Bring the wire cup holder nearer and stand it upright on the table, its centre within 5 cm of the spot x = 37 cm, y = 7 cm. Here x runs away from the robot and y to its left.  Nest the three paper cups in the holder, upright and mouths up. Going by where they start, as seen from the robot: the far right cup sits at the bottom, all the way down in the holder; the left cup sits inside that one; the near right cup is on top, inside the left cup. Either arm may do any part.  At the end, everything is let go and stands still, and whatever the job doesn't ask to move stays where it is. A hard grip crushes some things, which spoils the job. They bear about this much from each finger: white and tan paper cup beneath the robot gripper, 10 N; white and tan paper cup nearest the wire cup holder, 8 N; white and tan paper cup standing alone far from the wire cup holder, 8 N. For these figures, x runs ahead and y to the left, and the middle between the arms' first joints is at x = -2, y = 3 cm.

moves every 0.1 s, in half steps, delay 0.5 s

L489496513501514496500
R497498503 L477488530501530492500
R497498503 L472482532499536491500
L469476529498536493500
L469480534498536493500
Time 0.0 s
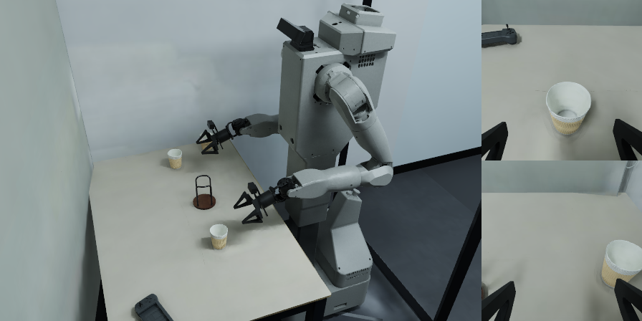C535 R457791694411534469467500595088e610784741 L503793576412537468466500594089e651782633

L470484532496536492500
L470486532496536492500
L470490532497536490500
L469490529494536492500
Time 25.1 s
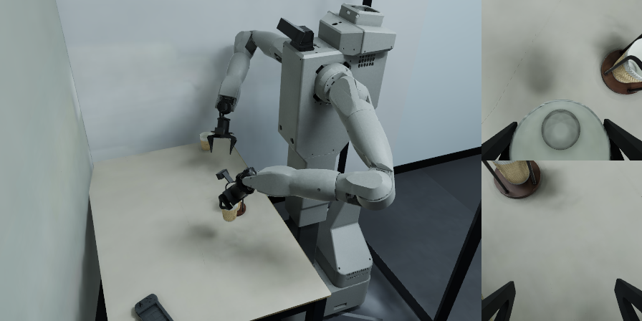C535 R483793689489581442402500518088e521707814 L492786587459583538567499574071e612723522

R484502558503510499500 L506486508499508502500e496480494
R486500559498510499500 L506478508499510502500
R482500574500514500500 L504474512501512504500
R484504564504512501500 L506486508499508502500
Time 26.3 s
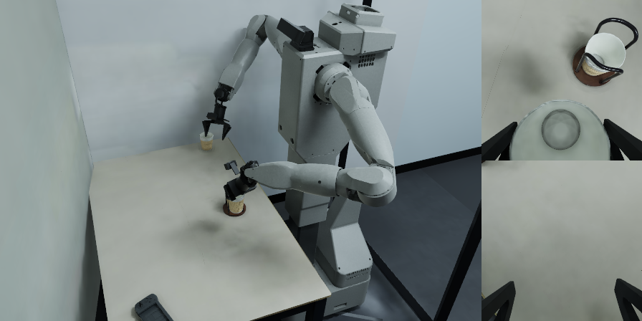C535 R474793722479581446407501537088e539690825 L499781595468583546581499559071e612719520

R490520571504512499500 L507490511499508502500
R485516560500512500500 L512490513500512500500
R483518562500512500500 L513490517502514501500
R487516555502508501500 L506490513501510503500
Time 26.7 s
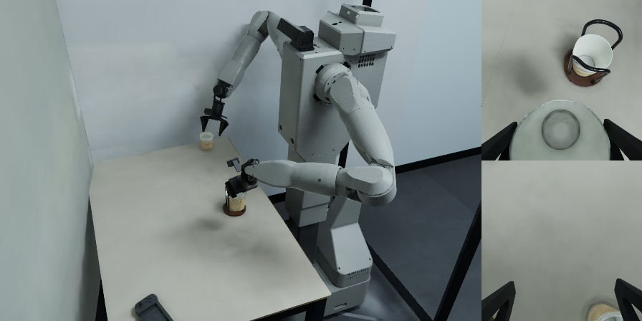C535 R470792731475581447410500543088e543685826 L502780598471582549585499553071e611718520

R491514544500506500500 L506492508499506502500
R492514535500506500500 L507494509499506502500
R492516535500508500500 L507494511500508500500
R495516528 L506494508500506500500
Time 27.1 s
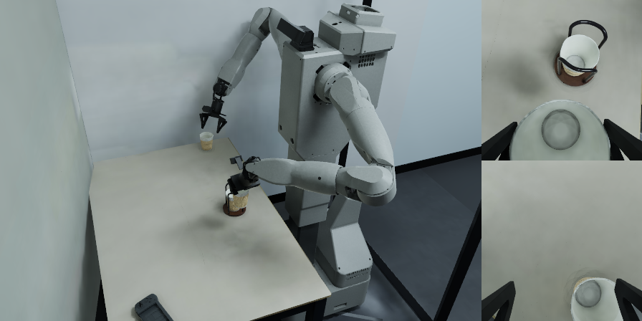C535 R468796744471582450414500551088e546681826 L504779601474582551588499547071e611718520

R495512521500504500500 L502494507501504503500
R495510520 L502494507501504503500
R497508516500504500500 L502496505
R497508516 L503496503500504500500
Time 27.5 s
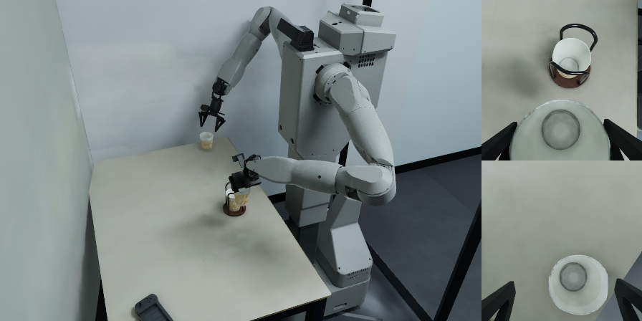C535 R466799753469582452416500555088e547680827 L506779603476582552590499543071e611718520

R498508516 L503496503
R497508516500502500500 L502496505499504502500
R499506510 L501496504
R501502503 L499496504
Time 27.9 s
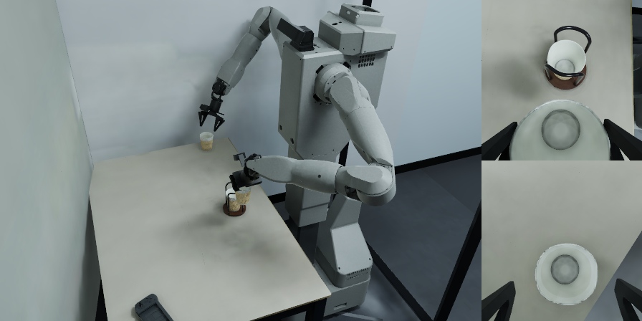C535 R464801757467582453418500557088e547680827 L507778604477582552591499541071e611718520

L497496501
L497496501
L498496499
L498496499
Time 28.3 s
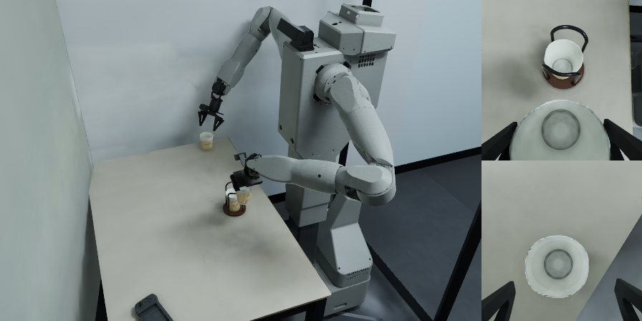C535 R463802760466583455419499559088e547680827 L508778605479582553592499539071e611718520

hold
hold
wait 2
R499506496 L493498525500504500500
R501512490 L487500549500506500500
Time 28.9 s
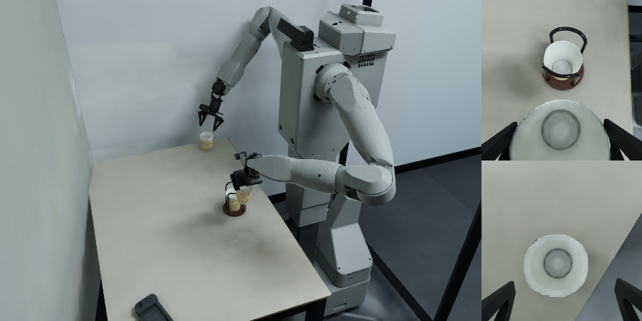C535 R463802760467583455419500559088e547680827 L508778605478582553592499538071e610718520

R501520485 L479500571500508500500
R500522481 L478498581500508500500
R497518484 L479496571500508500500
R495518485 L480500569499508502500
R494520487 L479506571499508502500
R495520490 L483506566500506500500
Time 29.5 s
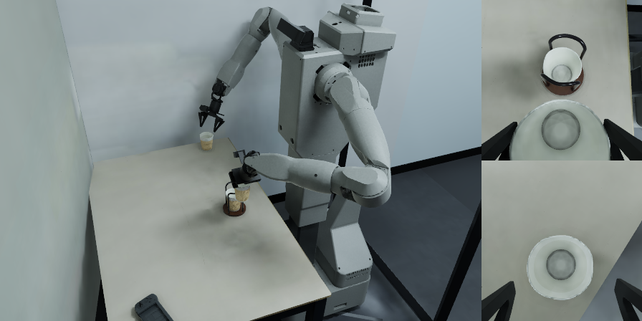C535 R464804759467583454419501558088e546681827 L506778610480582553593500536071e606721521

R495518490 L484528552500506500500
R492516493 L487554536
R493514495 L491558520
R495512496 L499560515
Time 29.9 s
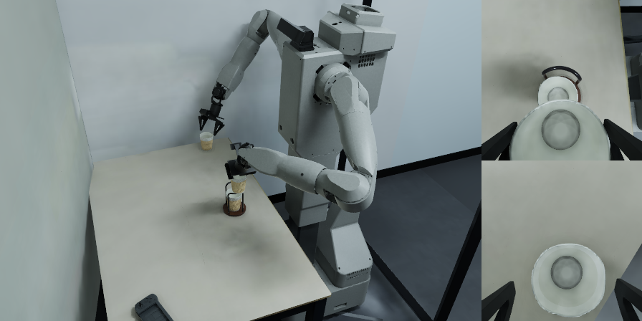C535 R464807756467582454419501558088e544685826 L502778623483583553595500531071e595728524

R495512496 L502568507
R494510498 L503566503
R494510498 L504562501
R494510498 L501558503
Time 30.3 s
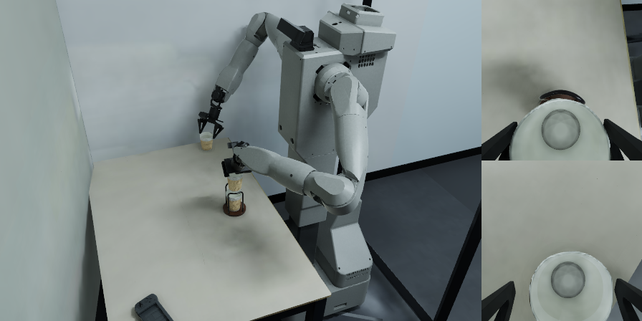C535 R463810754467582453419501558088e541687825 L499784632484583553596501528071e587735528

R494510498 L501548503
R497508497 L504540501
R496508499500500500487 L501526503
R497506501502500501487 L501520503
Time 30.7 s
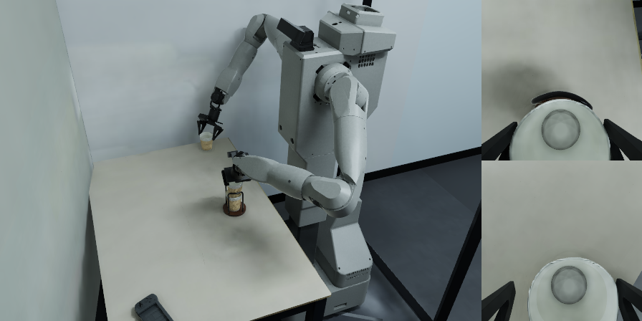C535 R462812752467582453419501558088e540689825 L499796633484583553596501528071e587739531

R497504501502500501484 L501512503500500500519
R500502500502500501493 L504508501500500500519
L501504503500500500513
hold
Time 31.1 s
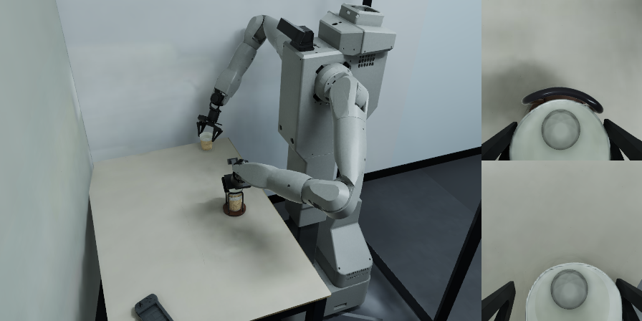C535 R462813752467582453419501558086e539691825 L499804633484583553596500528071e587742532

hold
hold
hold
R499488502 L501490496
